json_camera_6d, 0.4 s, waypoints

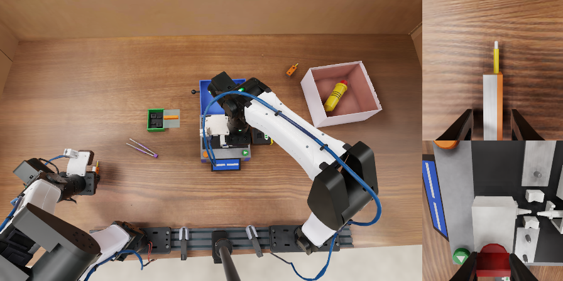R 70 -11 716, 0 32 95, -3 -95 32, 25. L -385 123 770, 2 -3 100, 100 4 -2, 30. Camera 787, 0 -31 -95
{"right": {"position": [0.070, -0.011, 0.716], "rotation": [-1.000, 0.026, -0.012, -0.029, -0.949, 0.315], "gripper": 0.025}, "left": {"position": [-0.385, 0.123, 0.770], "rotation": [0.037, -0.999, -0.030, 0.999, 0.038, -0.022], "gripper": 0.030}}

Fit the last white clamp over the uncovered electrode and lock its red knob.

{"right": {"position": [0.066, -0.026, 0.692], "rotation": [-0.999, 0.016, -0.045, -0.028, -0.962, 0.270], "gripper": 0.013}, "left": {"position": [-0.385, 0.123, 0.769], "rotation": [0.028, -0.999, -0.024, 0.999, 0.028, -0.017], "gripper": 0.031}}
